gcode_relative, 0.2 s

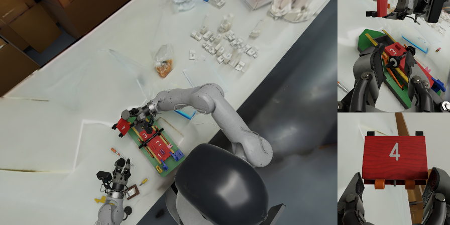R 543 25 235, 30 95 -3, 42 -10 90, 92. L 401 166 226, 54 -84 -10, -74 -53 42, 27. Camera 209 44 1186, 20 -22 -95, -74 -68 0

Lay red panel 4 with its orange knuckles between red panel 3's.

T1 G91 G1 X-39.8 Y28.8 Z-12.2 A-3.3 B-0.4 C8.6 S52.5
T2 G91 G1 X0.0 Y0.0 Z0.0 A0.0 B0.0 C0.0 S28.2
